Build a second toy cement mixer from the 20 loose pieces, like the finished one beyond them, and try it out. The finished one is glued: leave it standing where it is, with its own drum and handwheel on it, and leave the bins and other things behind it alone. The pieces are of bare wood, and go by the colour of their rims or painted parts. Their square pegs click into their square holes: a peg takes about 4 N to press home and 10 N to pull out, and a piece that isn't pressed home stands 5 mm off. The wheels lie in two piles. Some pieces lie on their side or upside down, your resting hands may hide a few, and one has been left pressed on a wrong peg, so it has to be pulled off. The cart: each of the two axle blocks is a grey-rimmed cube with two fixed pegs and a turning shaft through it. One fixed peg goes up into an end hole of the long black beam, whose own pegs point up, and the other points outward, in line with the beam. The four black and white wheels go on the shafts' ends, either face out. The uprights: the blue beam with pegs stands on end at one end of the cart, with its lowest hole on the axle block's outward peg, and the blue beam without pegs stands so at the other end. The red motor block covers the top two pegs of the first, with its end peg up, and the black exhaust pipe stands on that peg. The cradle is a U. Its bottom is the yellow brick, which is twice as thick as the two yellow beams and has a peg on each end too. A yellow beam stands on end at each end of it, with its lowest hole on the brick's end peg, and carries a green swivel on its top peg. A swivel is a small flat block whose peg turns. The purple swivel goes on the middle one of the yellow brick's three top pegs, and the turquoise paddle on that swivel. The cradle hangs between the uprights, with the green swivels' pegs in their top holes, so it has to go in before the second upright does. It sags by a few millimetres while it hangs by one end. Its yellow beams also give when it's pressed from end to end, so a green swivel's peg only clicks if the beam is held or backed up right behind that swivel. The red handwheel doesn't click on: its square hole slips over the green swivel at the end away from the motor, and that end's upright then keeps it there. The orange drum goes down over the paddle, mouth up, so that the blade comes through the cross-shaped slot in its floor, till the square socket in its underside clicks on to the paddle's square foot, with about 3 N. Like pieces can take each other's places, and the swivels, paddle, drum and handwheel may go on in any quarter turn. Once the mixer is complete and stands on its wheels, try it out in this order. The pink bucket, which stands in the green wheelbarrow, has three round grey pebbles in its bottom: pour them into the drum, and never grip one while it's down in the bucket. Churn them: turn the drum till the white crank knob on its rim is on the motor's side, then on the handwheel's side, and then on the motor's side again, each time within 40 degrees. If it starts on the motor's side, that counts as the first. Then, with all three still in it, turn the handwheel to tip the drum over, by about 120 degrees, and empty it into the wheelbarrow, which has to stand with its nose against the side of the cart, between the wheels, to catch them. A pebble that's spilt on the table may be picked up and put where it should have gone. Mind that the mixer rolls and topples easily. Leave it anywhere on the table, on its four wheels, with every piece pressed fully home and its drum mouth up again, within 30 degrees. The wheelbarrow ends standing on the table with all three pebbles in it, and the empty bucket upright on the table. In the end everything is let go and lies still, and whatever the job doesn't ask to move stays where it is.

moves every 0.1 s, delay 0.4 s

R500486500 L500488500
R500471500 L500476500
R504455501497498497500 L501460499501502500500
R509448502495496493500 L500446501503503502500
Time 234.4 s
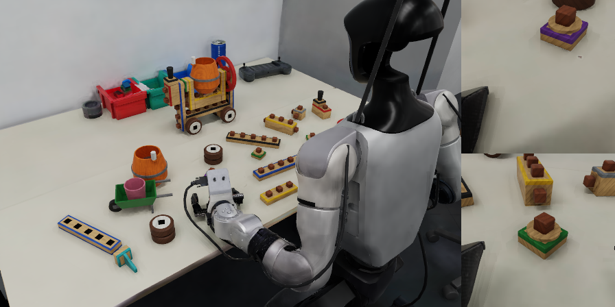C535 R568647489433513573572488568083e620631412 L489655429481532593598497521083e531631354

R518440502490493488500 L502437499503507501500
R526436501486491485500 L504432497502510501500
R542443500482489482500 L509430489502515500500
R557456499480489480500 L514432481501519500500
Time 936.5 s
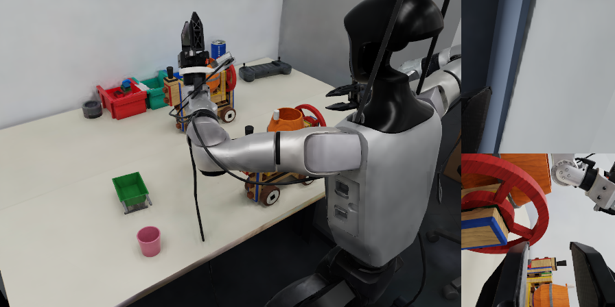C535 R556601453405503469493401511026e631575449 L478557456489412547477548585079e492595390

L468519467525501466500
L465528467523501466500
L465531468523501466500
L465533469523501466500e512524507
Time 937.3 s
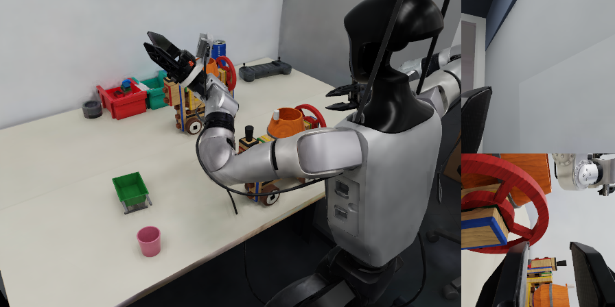C535 R556601453405503469493401511026e631575449 L459565438424436498495503600079e496607395

L489554478521501466500e519520510
L499561482520501466475e525523512
L505565482520500466475
L509566482518500467470
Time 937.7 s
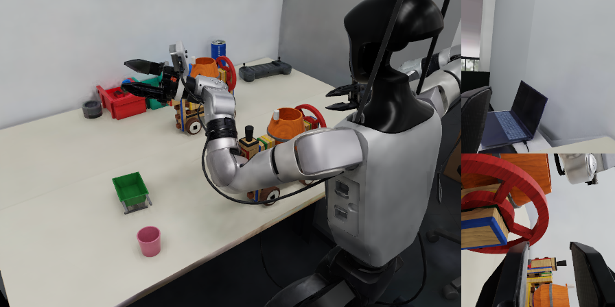C535 R556601453405503469493401511026e631575449 L447582427403481484488479597079e502615397

L512568486518501467483
L514568489517501468477e526514510
L514566490517501468485e525509512
L512556490514501473483
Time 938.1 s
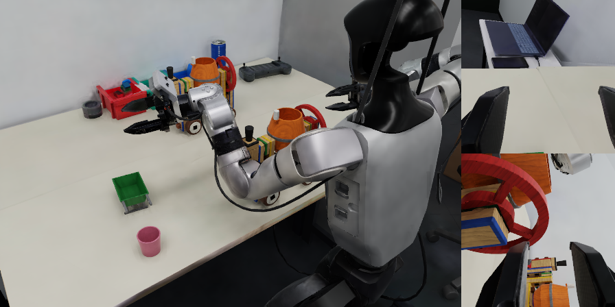C535 R556601453405503469493401511026e631575449 L448602422404521484477467592052e508621400

L508542491512501479490
L506523499508502489494
L505510502504501496500e505500505
L503499504e505499505
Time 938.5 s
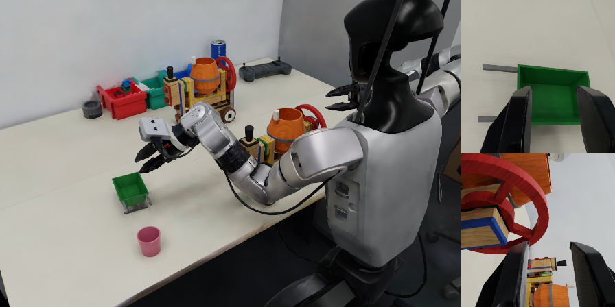C535 R556601453405503469493401511026e631575449 L452629416424565493460463584023e516626402

L501495503
L499492502500501503500
L500491503500501503500
L500491504500501503500
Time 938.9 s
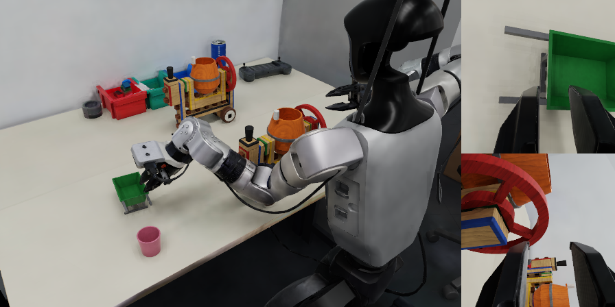C535 R556601453405503469493401511026e631575449 L454636415433574498456462581018e517626402

L499491503500501504500
L499492503500501504500
L499492504500501504500
L500492503500501503500
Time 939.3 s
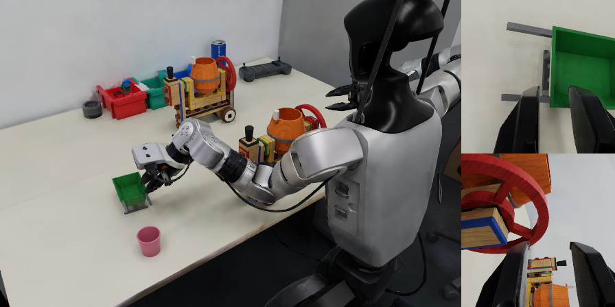C535 R556601453405503469493401511026e631575449 L454636415433574498456462581018e518626403

L500492503500501503500
L500492503500501503500
L500492503500501503500
L500492503500501503500
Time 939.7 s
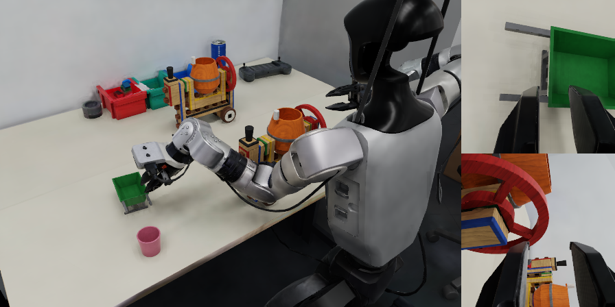C535 R556601453405503469493401511026e631575449 L454636415433574498456463582018e518626403

L500492503500501503500
L499492503500501504500
L499492503500501504500
L499493503500500503500
L500494502
L500495502
L500495502
L500495502
L500495503
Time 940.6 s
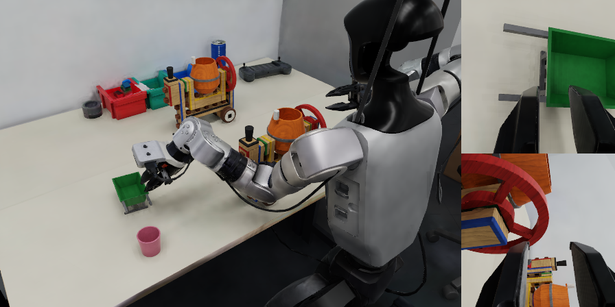C535 R556601453405503469493401511026e631575449 L454636415432574498456462582018e518626403

L500495503
L494504503501502502500
L488514503502503503500
L484519502501503502500
L485518501
L486514502
L487514502
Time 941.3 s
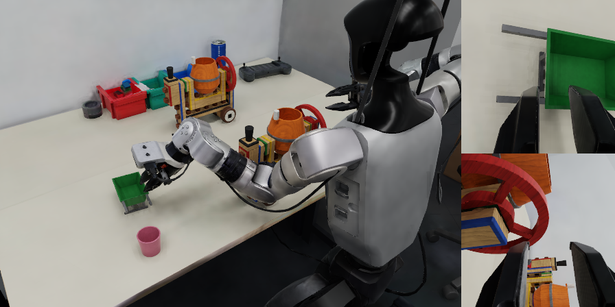C535 R556601453405503469493401511026e631575449 L452638415432573500458461582018e517626402

L492508502
L496502501
L499497500
L499496501
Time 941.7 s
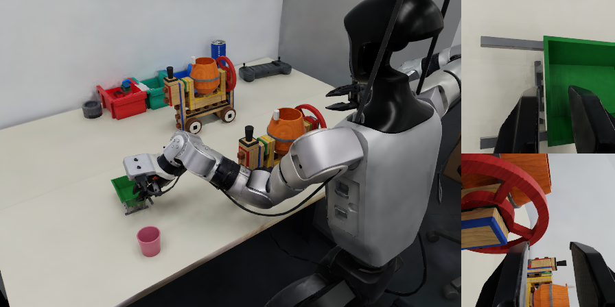C535 R556601453405503469493401511026e631575449 L448644415432573501459460582018e516627399

L499496501
L499495501
L499495501
L499495501
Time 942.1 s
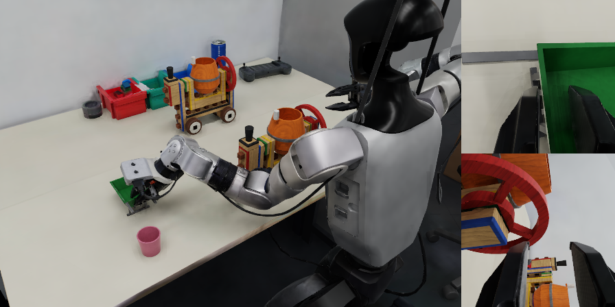C535 R556601453405503469493401511026e631575449 L446646415432574501458460582018e515627399

L499495501
L499495501
L499496500
L499498500
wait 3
L500500500501500501483
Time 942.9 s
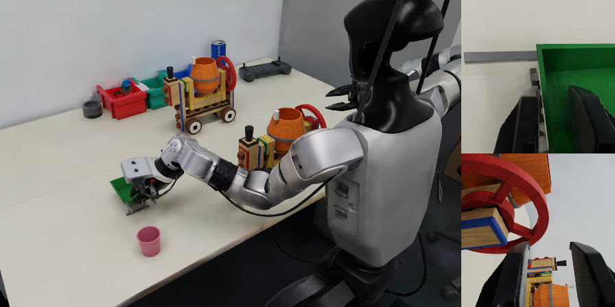C535 R556601453405503469493401511026e631575449 L446645416431573501459460582018e515627399

L500500500501500501483
L500499501501500500493
hold
hold
hold
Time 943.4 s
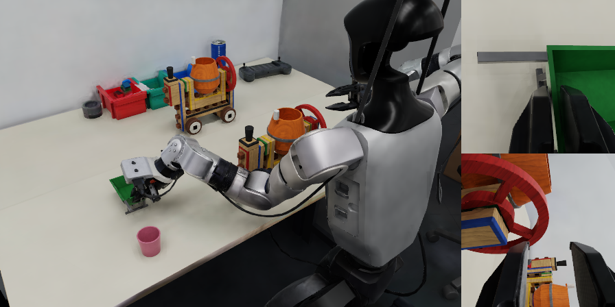C535 R556601453405503469493401511026e631575449 L446645415431572501459460582005e516627398

hold
hold
hold
hold
L501487501500501501498
